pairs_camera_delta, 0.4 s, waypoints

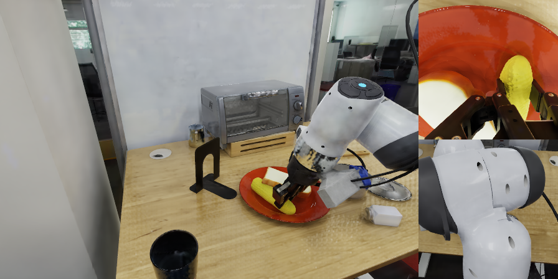R 200 166 592, -15 75 65, -85 24 -48, 33. Camera 433, -3 -91 -41

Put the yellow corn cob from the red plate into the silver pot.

position x=-3 y=-8 z=-9 rotation rx=+0.3 ry=+0.1 rz=+0.2 grip=-33
